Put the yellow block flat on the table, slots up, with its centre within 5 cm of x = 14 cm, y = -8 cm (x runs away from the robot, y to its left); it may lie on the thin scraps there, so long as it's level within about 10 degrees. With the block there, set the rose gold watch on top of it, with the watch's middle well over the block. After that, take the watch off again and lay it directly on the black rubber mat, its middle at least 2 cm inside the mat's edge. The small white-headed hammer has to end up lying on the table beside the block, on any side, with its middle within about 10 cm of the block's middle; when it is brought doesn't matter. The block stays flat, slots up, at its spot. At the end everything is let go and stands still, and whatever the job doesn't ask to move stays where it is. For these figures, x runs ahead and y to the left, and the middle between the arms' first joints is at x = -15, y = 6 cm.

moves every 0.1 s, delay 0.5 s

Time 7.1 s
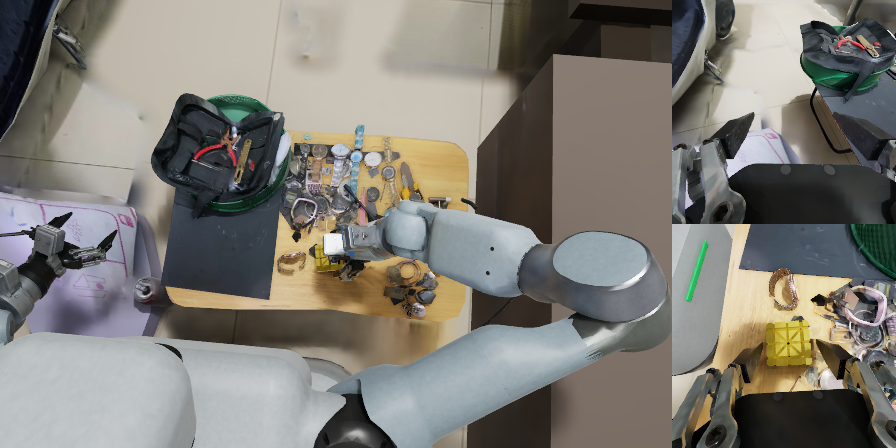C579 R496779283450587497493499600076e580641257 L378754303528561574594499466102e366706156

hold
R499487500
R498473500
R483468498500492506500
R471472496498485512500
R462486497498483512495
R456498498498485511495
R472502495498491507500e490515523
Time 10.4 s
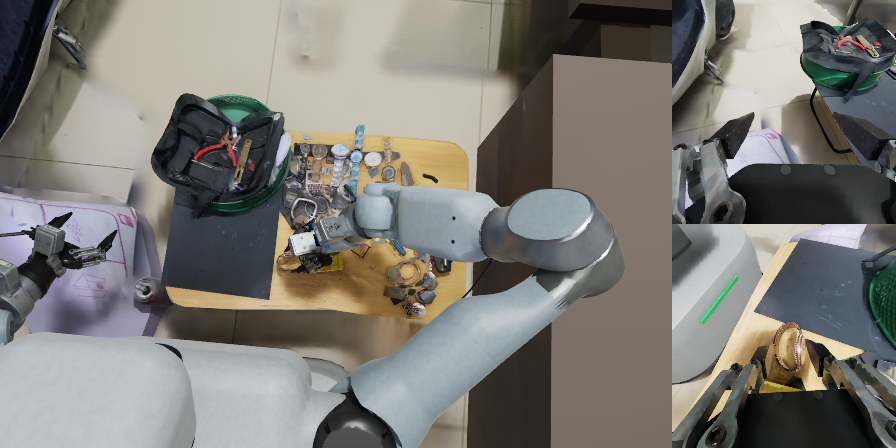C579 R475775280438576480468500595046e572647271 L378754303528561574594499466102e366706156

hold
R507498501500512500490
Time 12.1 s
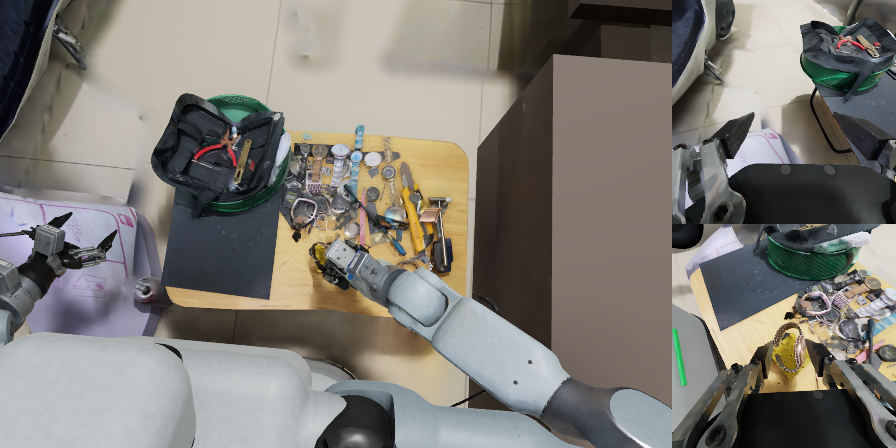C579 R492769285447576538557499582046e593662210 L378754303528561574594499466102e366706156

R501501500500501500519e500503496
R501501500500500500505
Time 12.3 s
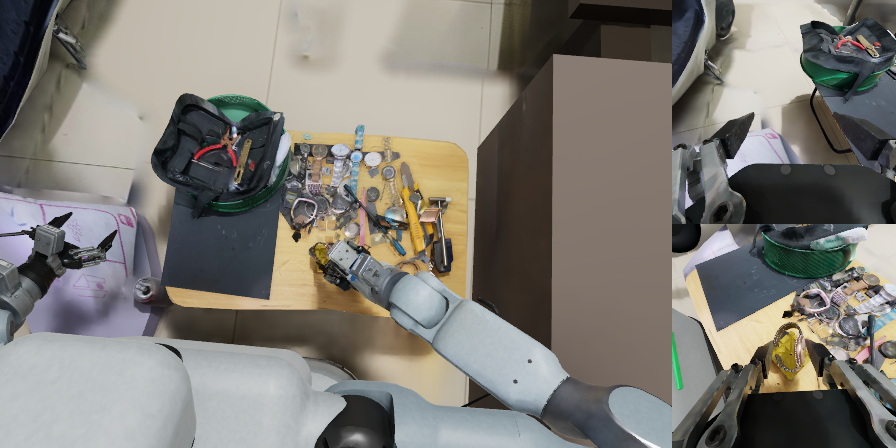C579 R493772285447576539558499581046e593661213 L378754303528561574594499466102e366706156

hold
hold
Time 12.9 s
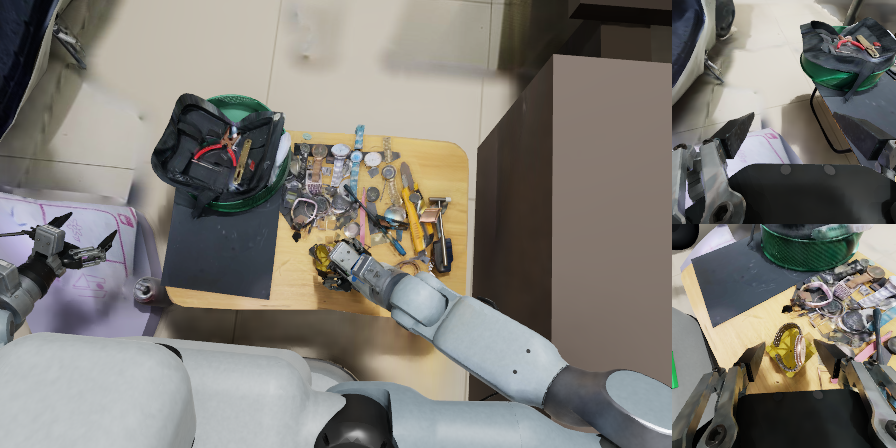C579 R493773285447576538558500582069e593660215 L378754303528561574594499466102e366706156

hold
R503484498
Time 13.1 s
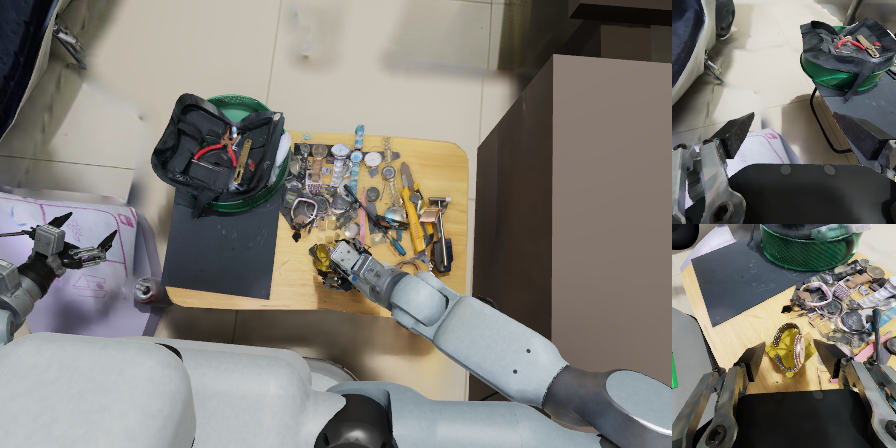C579 R493773285447576538558500582069e593662211 L378754303528561574594499466102e366706156

R507468495
R519459506502509501495
R536462511501515500495
R552480512499522499487
R562494516499527498490e477502461
R566502515498528498484e483498473
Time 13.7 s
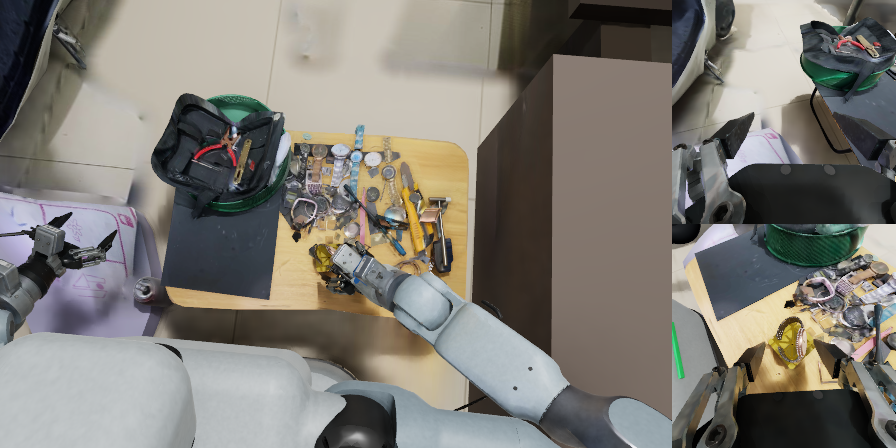C579 R495771282447577535556501583069e591667201 L378754303528561574594499466102e366706156

R568504513497528498489
R568503513497528498484
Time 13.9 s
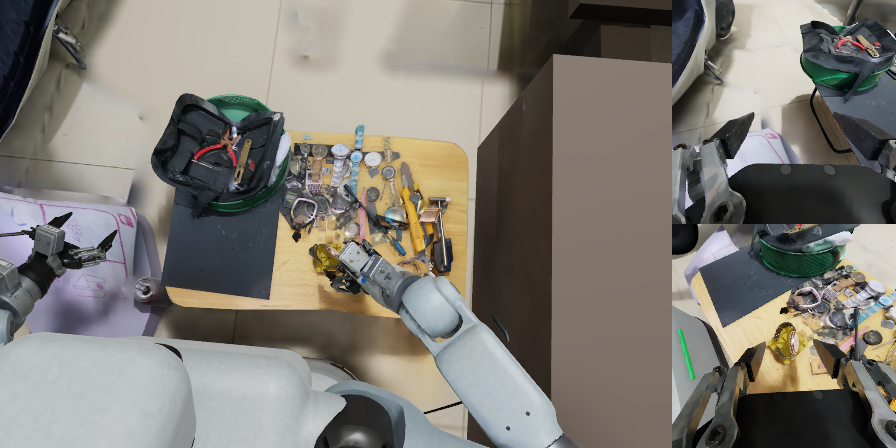C579 R502761283451577541565501576066e584677180 L378754303528561574594499466102e366706156

R567501515498528498489e502489500
R567502514498528497484
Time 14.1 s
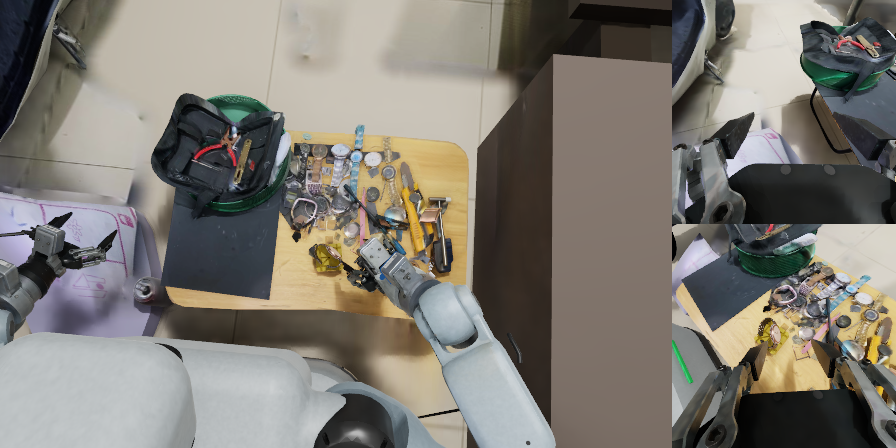C579 R514760287460578549578501562057e579679171 L378754303528561574594499466102e366706156

R567504512497527497489
R539501507498515499493e508493510
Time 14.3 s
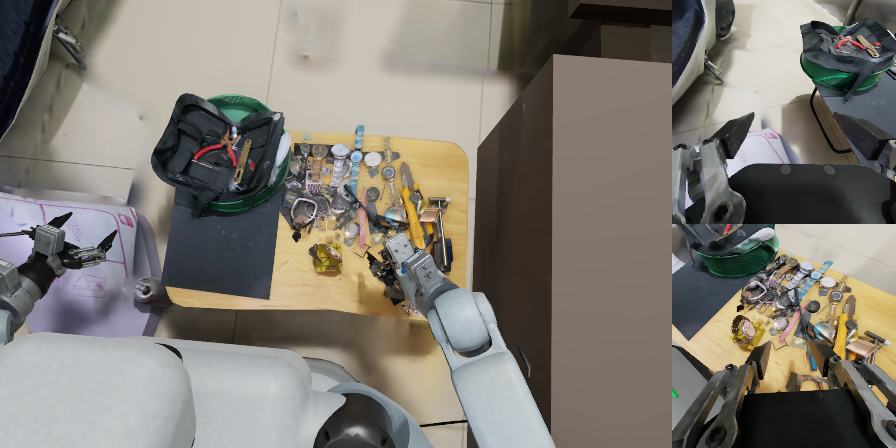C579 R524761289469579553587501550051e576679167 L378754303528561574594499466102e366706156

R513499504500504499500e505493506
hold
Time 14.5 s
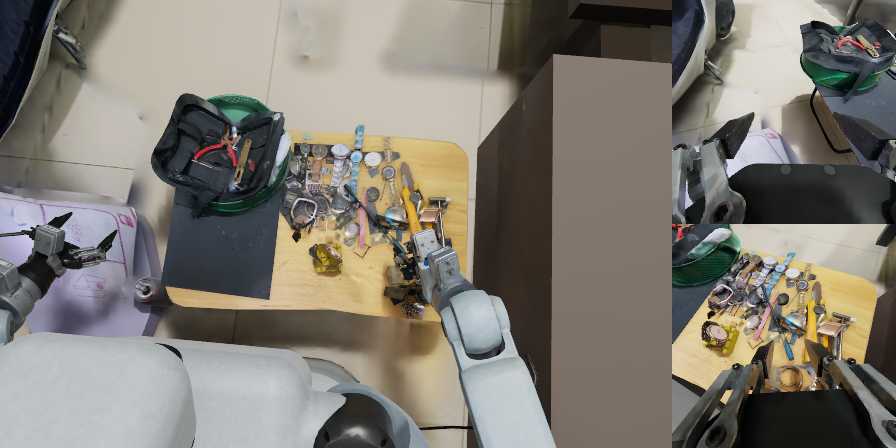C579 R538761293481580556595501530042e575680165 L378754303528561574594499466102e366706156

hold
hold
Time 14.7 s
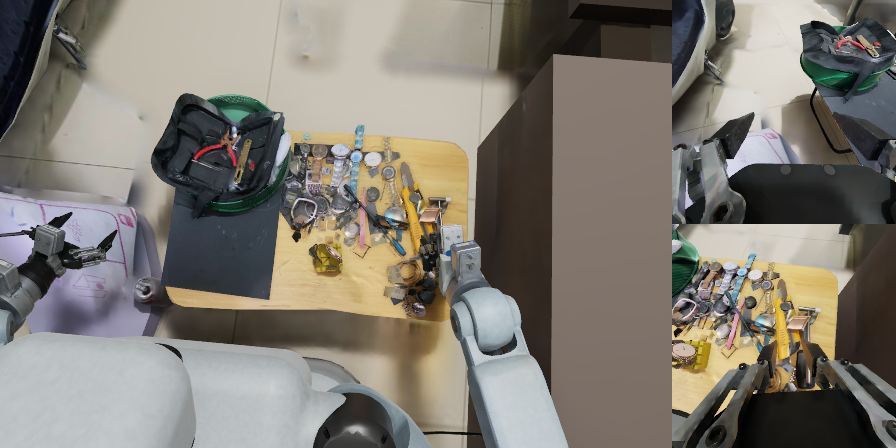C579 R551762296494582557600500510033e576677166 L378754303528561574594499466102e366706156

hold
hold
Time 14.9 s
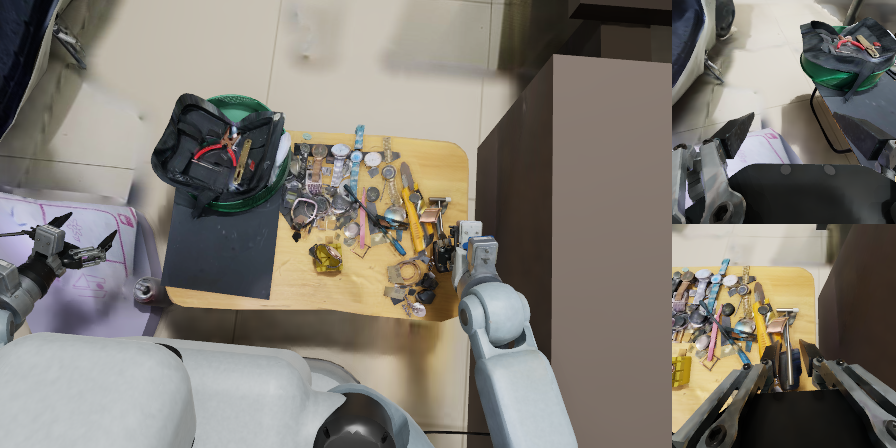C579 R558762297500582557600499501029e577676168 L378754303528561574594499466102e366706156

hold
hold
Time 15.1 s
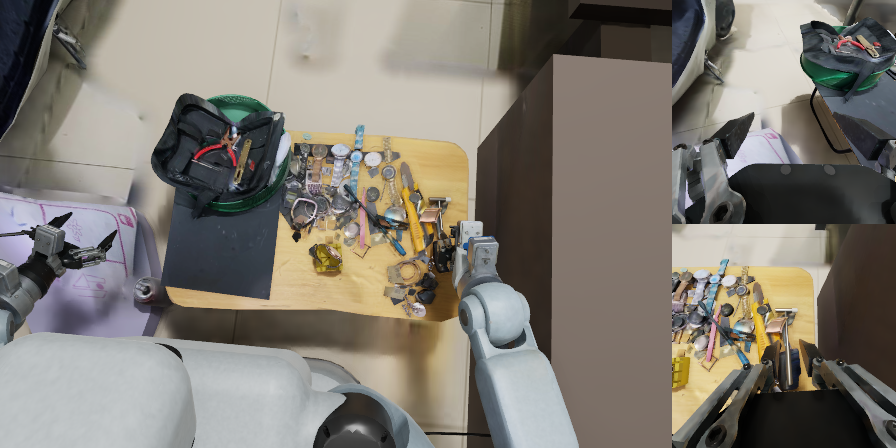C579 R558762297500582557600499501029e578676168 L378754303528561574594499466102e366706156

R500513504
R500525509
R501531509499500500494e521484533
R501529508499500500494e521481536
R502524502498500499495
R503517499
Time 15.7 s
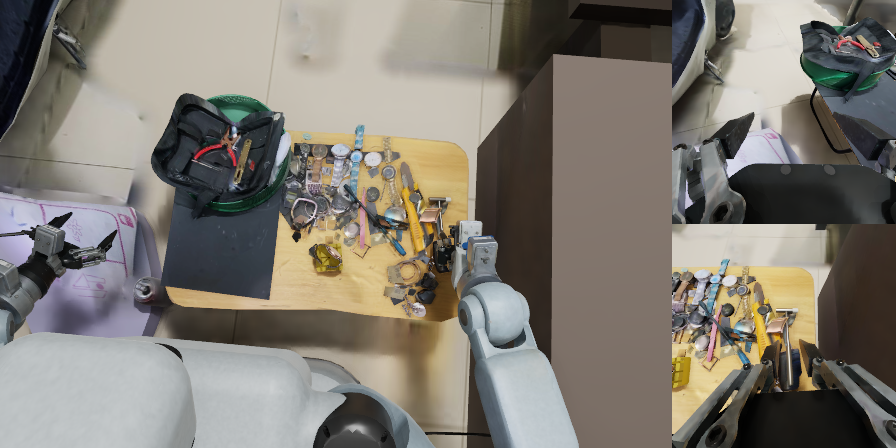C579 R557763298500582558600500501029e579676170 L378754303528561574594499466102e366706156

R501508500500500500477
R501502501500500500478
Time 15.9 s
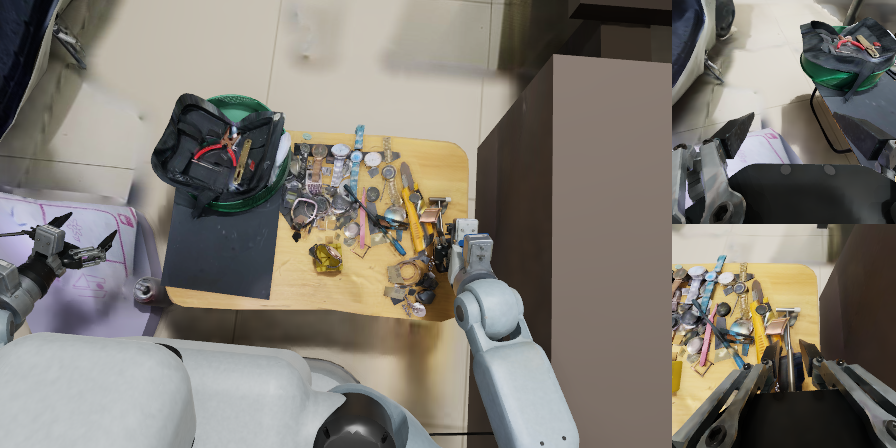C579 R557769301499581558600500501027e582673176 L378754303528561574594499466102e366706156

R501500501500500500487
R501499501500500500495
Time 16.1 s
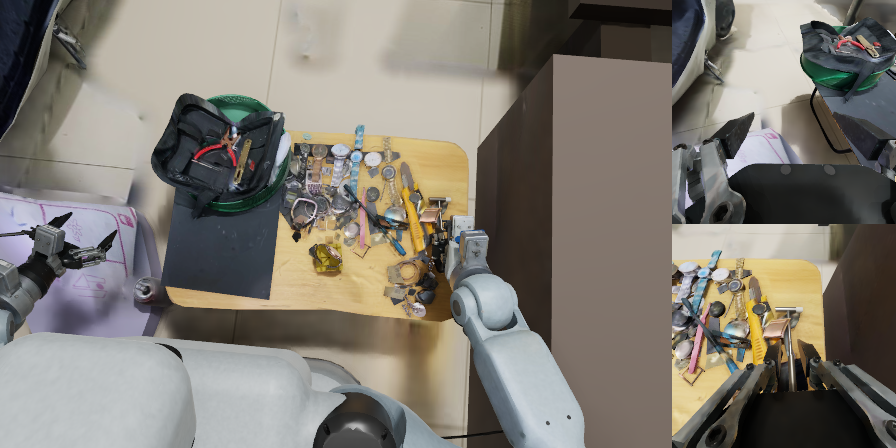C579 R557773302500582558600500501024e585671180 L378754303528561574594499466102e366706156

R501499501500500500495
R501500501500500500495
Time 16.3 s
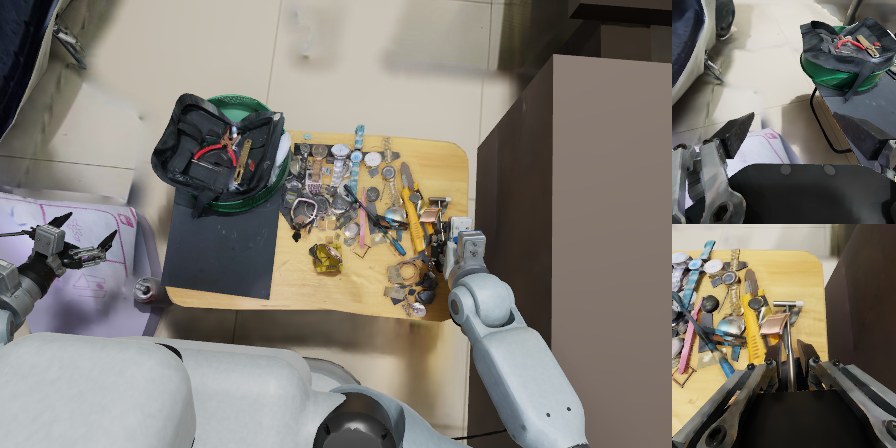C579 R557776302500582557600499501018e586670183 L378754303528561574594499466102e366706156

R505499501
R508499500
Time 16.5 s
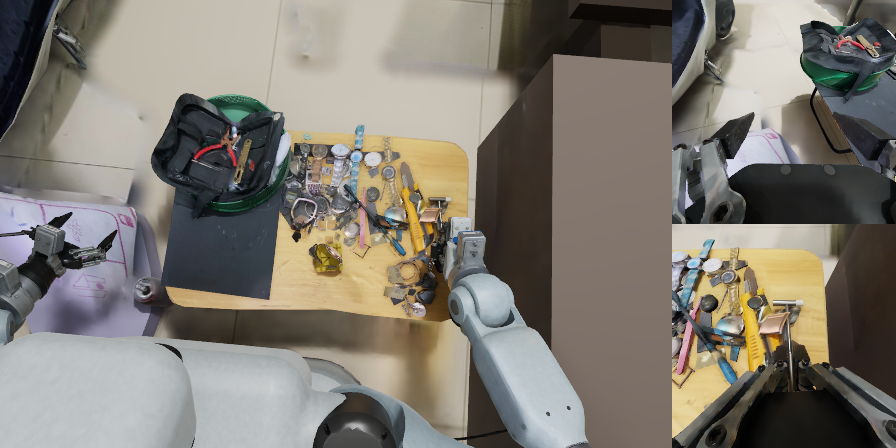C579 R557776302500582557600499501006e586670183 L378754303528561574594499466102e366706156

R509496500
R507493500e500493498
R504475501e496493489
R500460500
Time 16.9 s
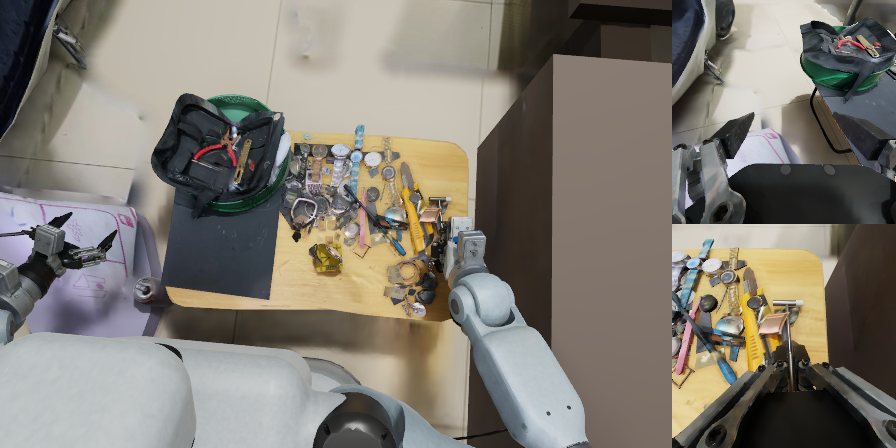C579 R558776302499582557600500502006e586670183 L378754303528561574594499466102e366706156

R499470502
R499488503
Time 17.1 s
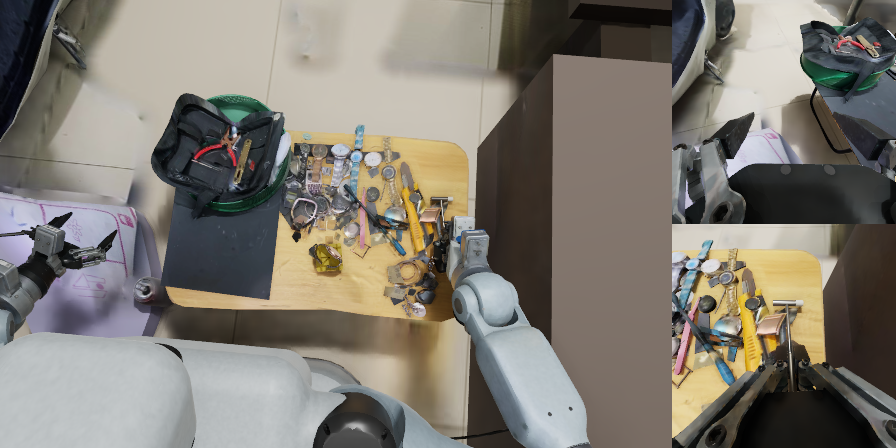C579 R559776302499583556600500501006e586670182 L378754303528561574594499466102e366706156

hold
hold
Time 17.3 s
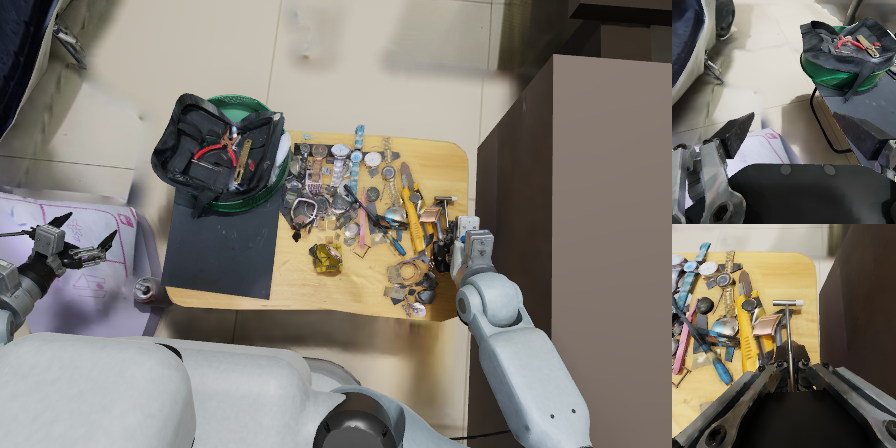C579 R561773302500583556600499501006e586669181 L378754303528561574594499466102e366706156

hold
hold
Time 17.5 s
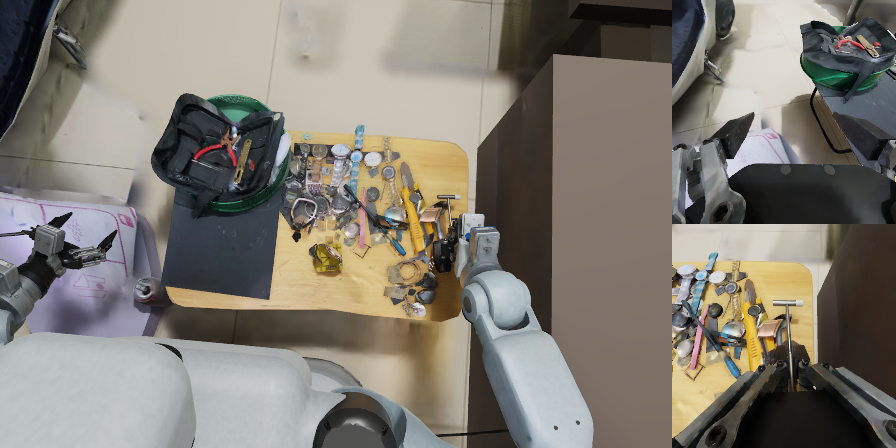C579 R561766301500583556600499501006e584669178 L378754303528561574594499466102e366706156

hold
R487498493501494500495
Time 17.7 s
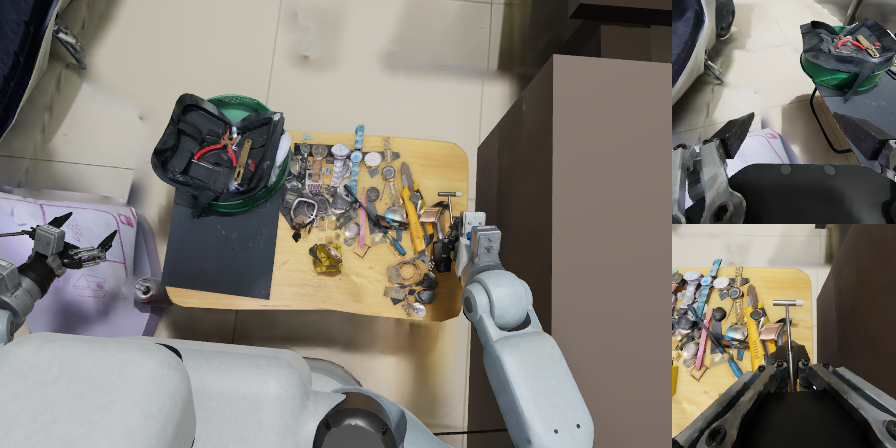C579 R561765302500582557600499501006e583669176 L378754303528561574594499466102e366706156

R473497486501488501495
R458496477502482501495
R449494473503478501495e492478485
R444494469502477502495e493477488
R445495468501476502495
R445495468502476502495
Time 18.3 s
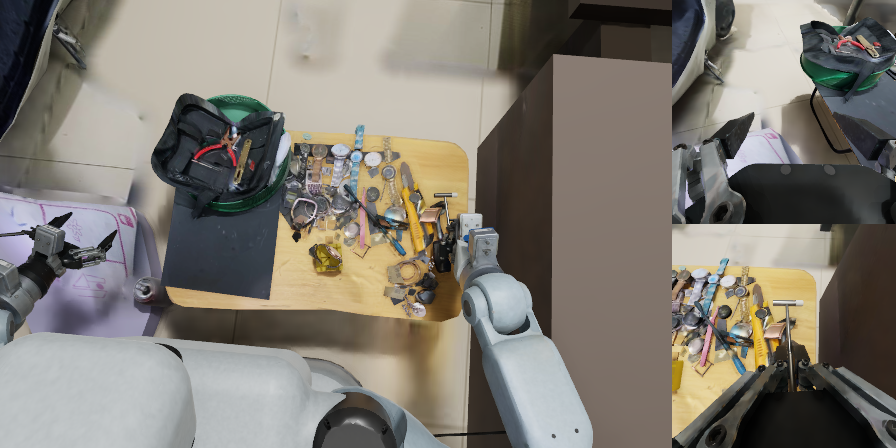C579 R557764300496582557600499508006e582669175 L378754303528561574594499466102e366706156

R445494469502477502495
R444494468502477502495e494502492
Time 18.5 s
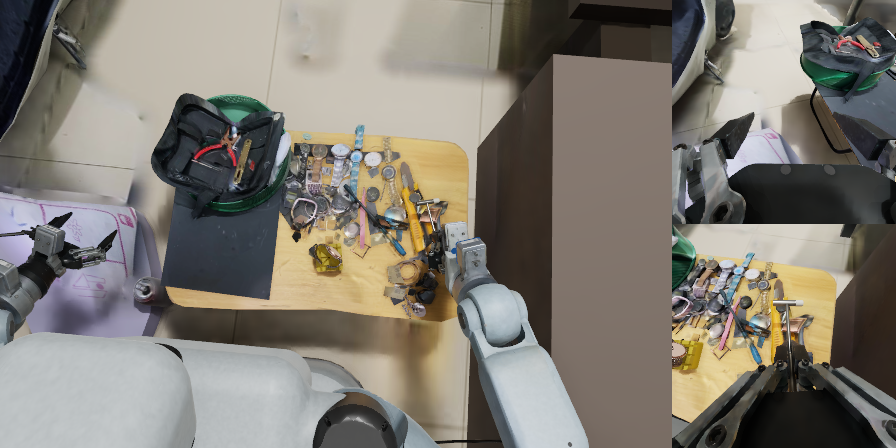C579 R548763295487580558598500522006e581666171 L378754303528561574594499466102e366706156

R444493470502476502495e496508494
R444495473503476502495
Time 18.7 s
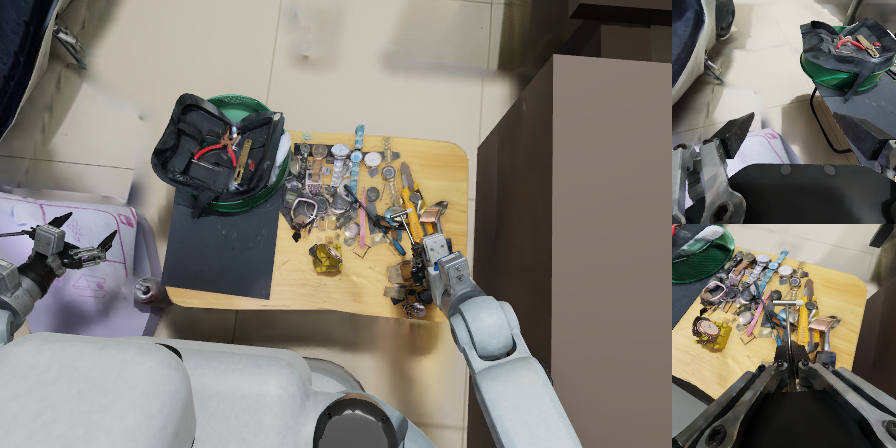C579 R533761287473579555590501543006e579661168 L378754303528561574594499466102e366706156

R443499473503475502495
R451514478501480502495e520510533
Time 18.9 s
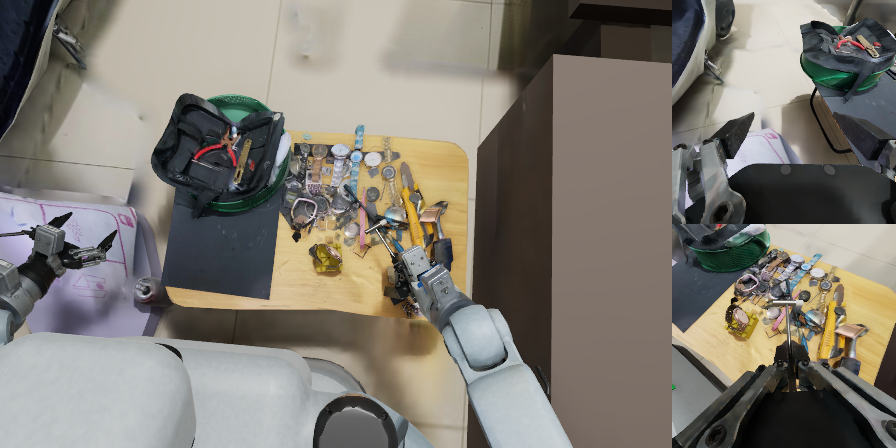C579 R525760282466578552584501554006e578659167 L378754303528561574594499466102e366706156

R460525486500486502495e524514546
R474535497500492501495
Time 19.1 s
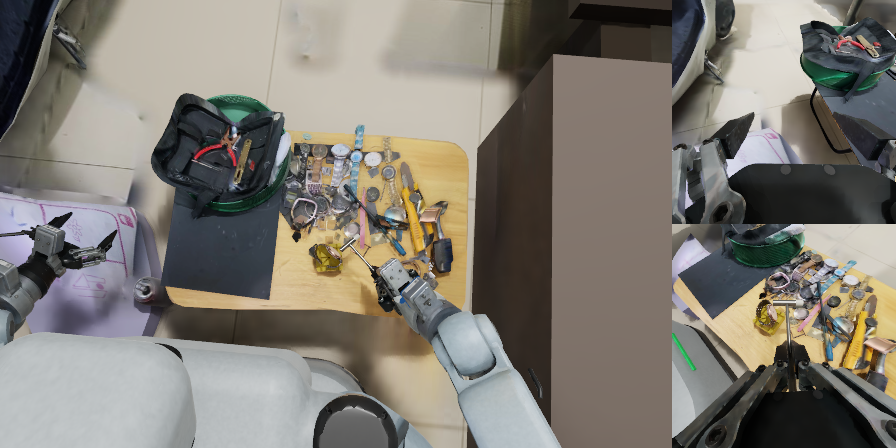C579 R514759275456577546573501568006e578659167 L378754303528561574594499466102e366706156

R483541500500495500495
R490538501
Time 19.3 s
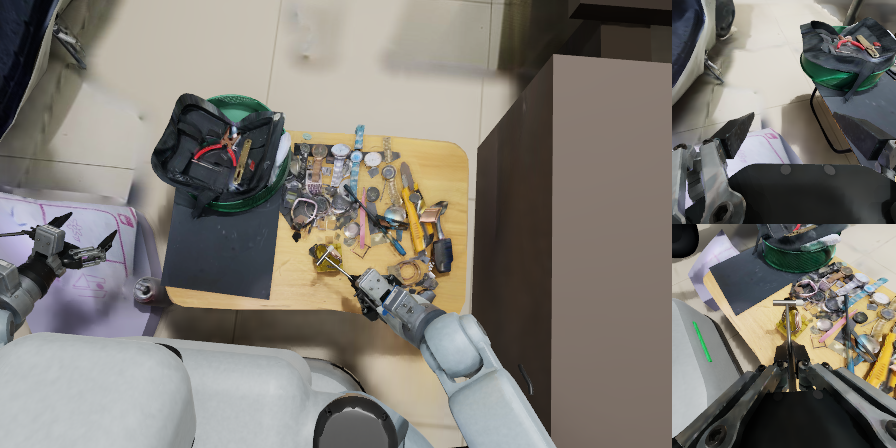C579 R500758268446575538557499582006e580661170 L378754303528561574594499466102e366706156

R493532499498498499495
R497521498
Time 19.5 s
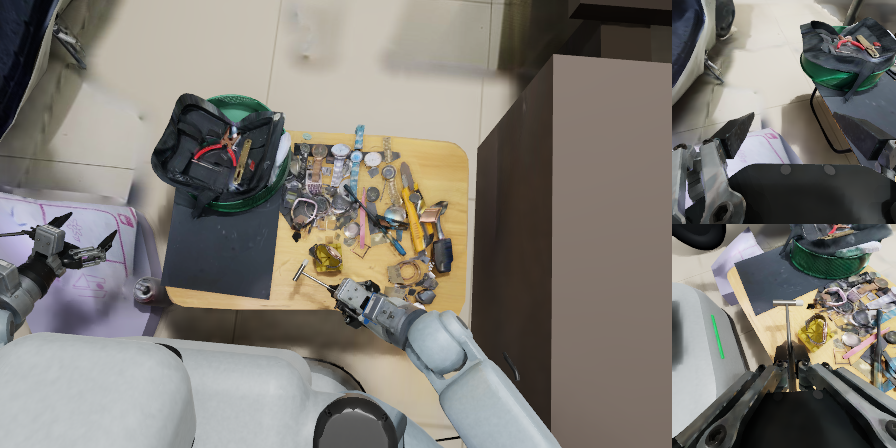C579 R494761266442574534550499587006e584662177 L378754303528561574594499466102e366706156

R500514497
R501507498500500500517
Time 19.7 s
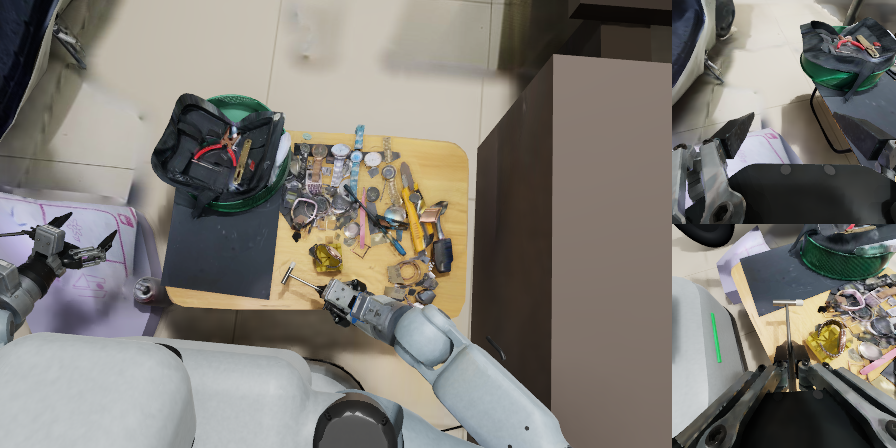C579 R488770266440573532545498589006e590663194 L378754303528561574594499466102e366706156

R500503499500499500517
R500502499500499500514
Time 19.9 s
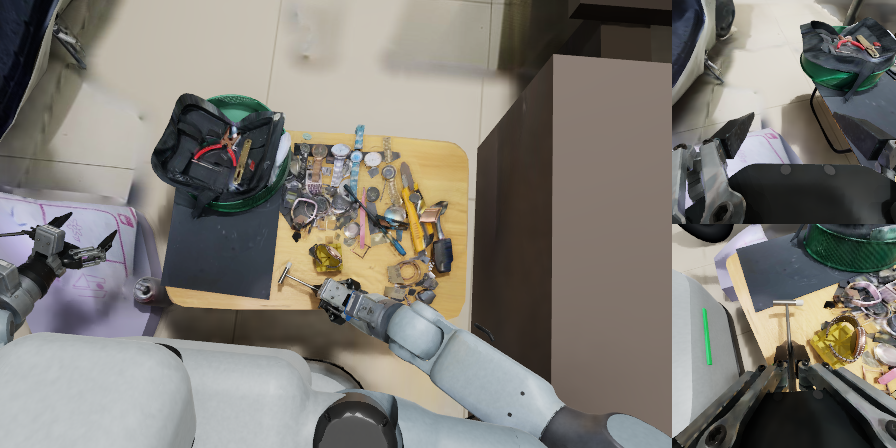C579 R486775267440574531544499590006e592663204 L378754303528561574594499466102e366706156

hold
hold
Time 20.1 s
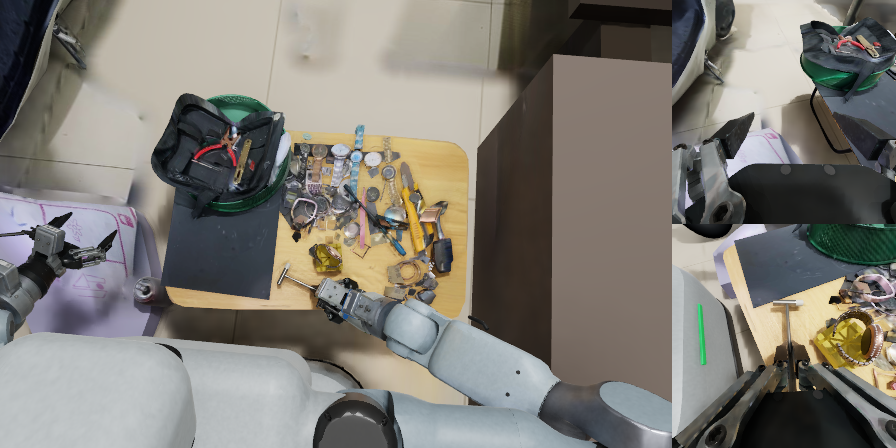C579 R486779267440574530544499590006e593663212 L378754303528561574594499466102e366706156

hold
hold
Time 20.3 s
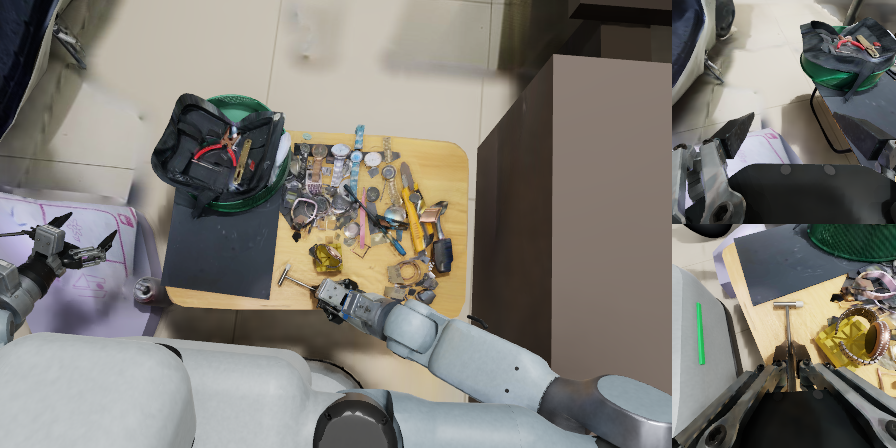C579 R486779266440574530543499590013e593663214 L378754303528561574594499466102e366706156

hold
hold
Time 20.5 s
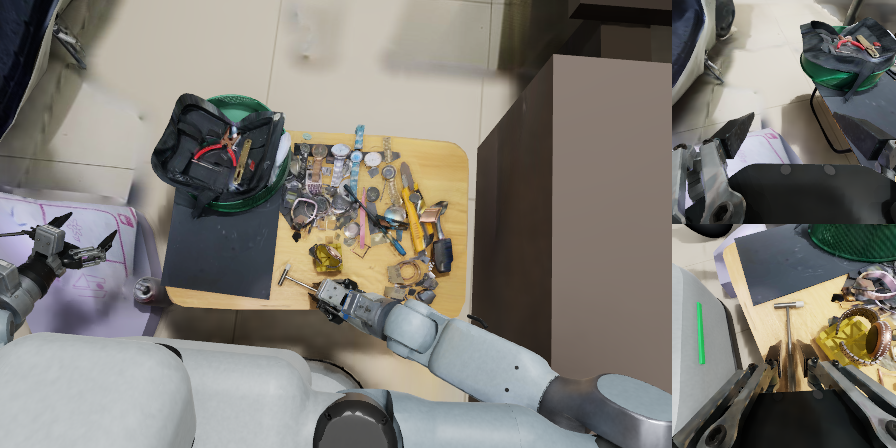C579 R486779266439574529543499590022e593663214 L378754303528561574594499466102e366706156

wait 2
R502487500
R504474499
R503460508501504500505
R503454514501506500505
R508461525502507500524
R515473533502509499522
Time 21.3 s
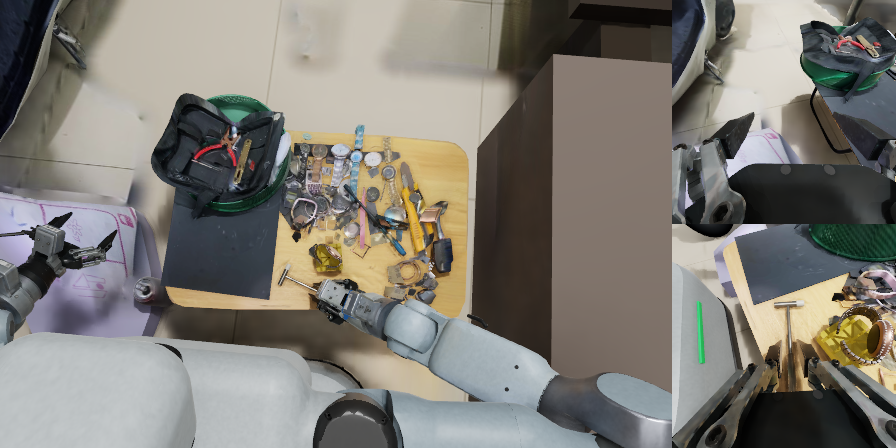C579 R486779266440574528542500591022e593663212 L378754303528561574594499466102e366706156

R522488538501508499538
R523496539500507499527
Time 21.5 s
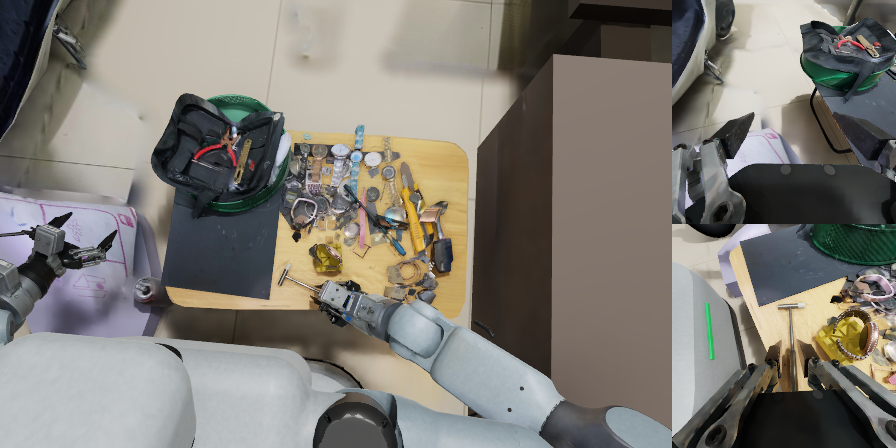C579 R488772265441575528544501590023e591664197 L378754303528561574594499466102e366706156

R517501525500504498516
R507500510
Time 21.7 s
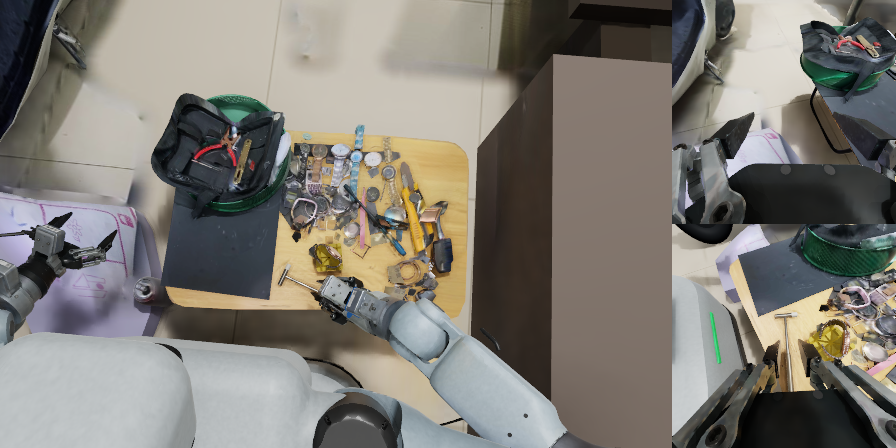C579 R489764269442575532548501588032e589665189 L378754303528561574594499466102e366706156

hold
hold
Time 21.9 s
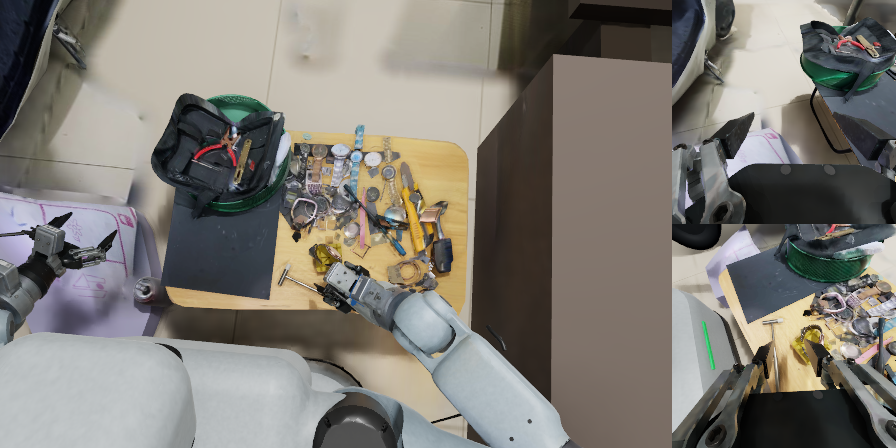C579 R492762274444575534553500585048e588666188 L378754303528561574594499466102e366706156

hold
hold
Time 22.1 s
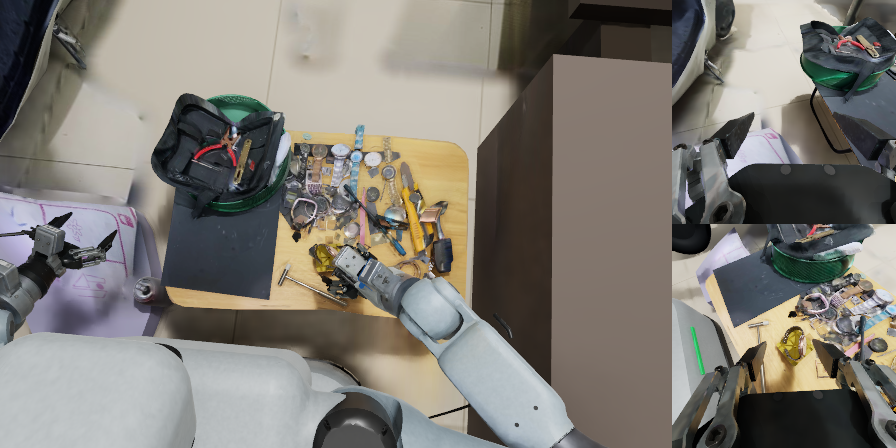C579 R497762282447576537556499583069e589667191 L378754303528561574594499466102e366706156

R496510503
R492522505
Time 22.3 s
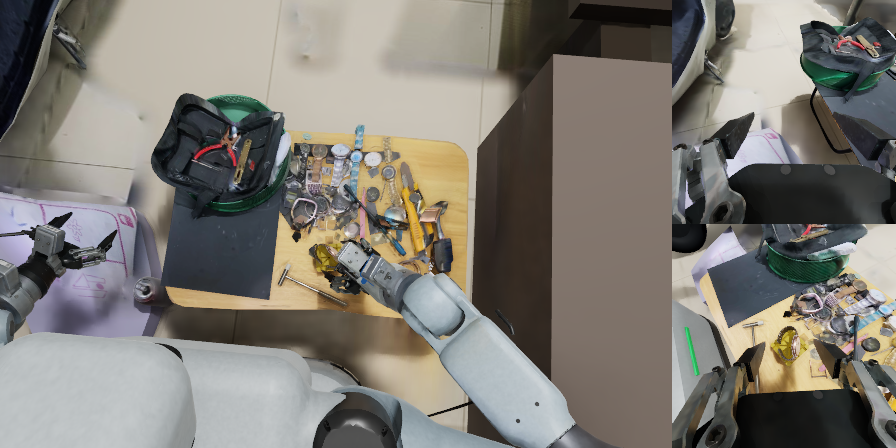C579 R497762282447576537556499583069e590666192 L378754303528561574594499466102e366706156

R492527502499499500500
R494526500499498500500
R496520499
R498515498
R499507498499500500463
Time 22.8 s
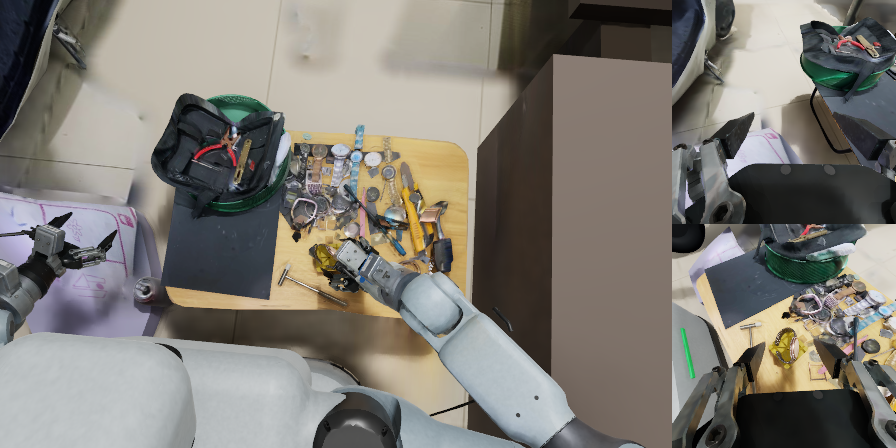C579 R495765285447576538557498582069e591665199 L378754303528561574594499466102e366706156

R500503499499500500463
R500501499499500500473
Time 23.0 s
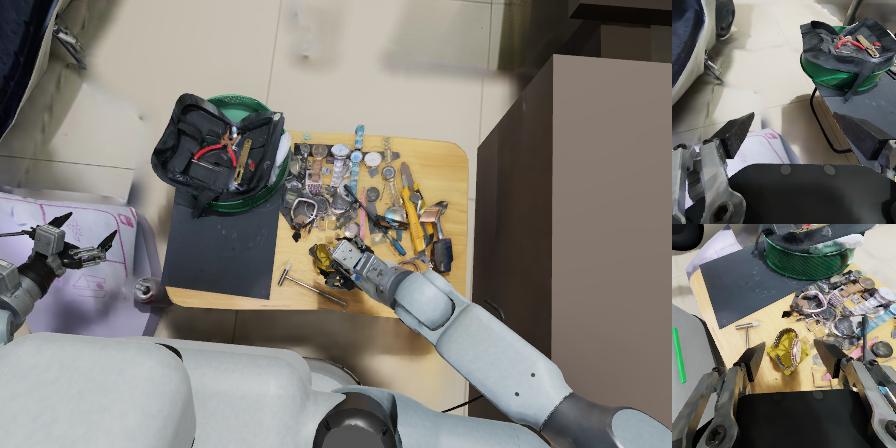C579 R494769285446575538556498583069e592664205 L378754303528561574594499466102e366706156

R501501499500500500487
R501501499500500500487
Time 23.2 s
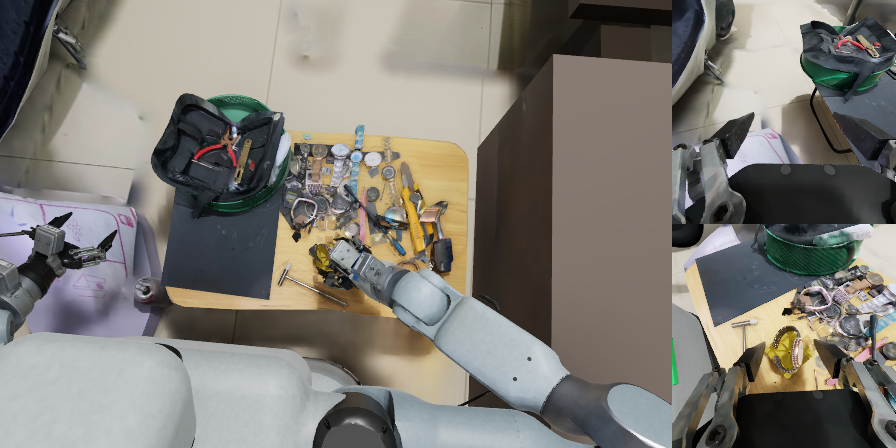C579 R493772285446576537555498583069e593663212 L378754303528561574594499466102e366706156

R501501499499500500487
R498486499
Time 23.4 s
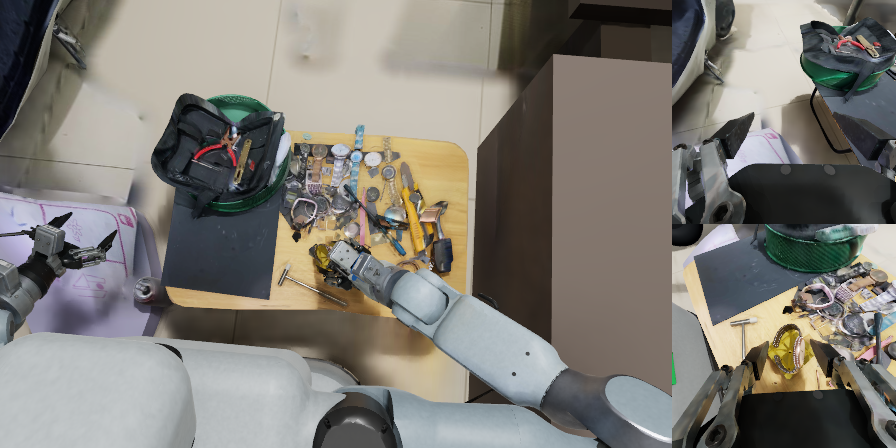C579 R493773285446576537555499583053e593662213 L378754303528561574594499466102e366706156

R496471500
R494474504
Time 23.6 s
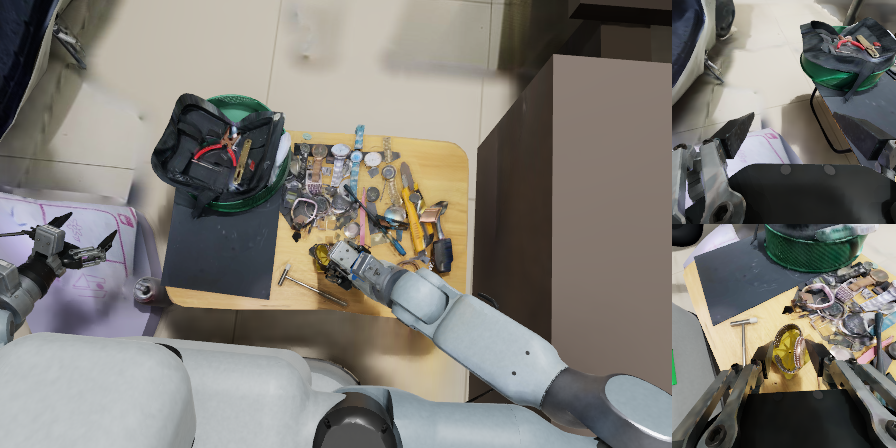C579 R493773285446576537555499583046e593662214 L378754303528561574594499466102e366706156

R496488504
R499497501
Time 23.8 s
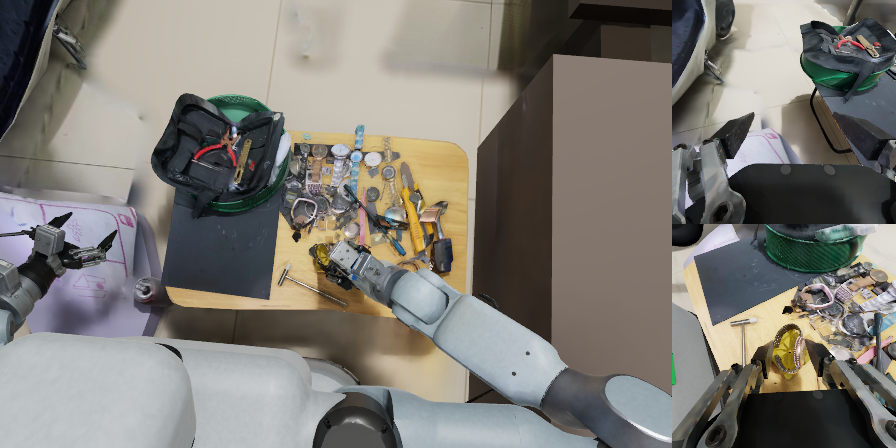C579 R493773285446576537555499584046e593662213 L378754303528561574594499466102e366706156

R499498501
R499498501
